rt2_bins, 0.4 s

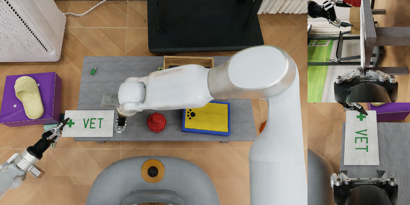R 392 150 326, 0 34 -94, 100 0 0, 80. L 408 368 285, 76 -65 -1, -1 0 -100, 4. Camera 155 -4 1198, 34 0 -94, -1 -100 0

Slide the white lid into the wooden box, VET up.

0 128 128 128 128 128 128 53 128 128 132 128 128 128 255
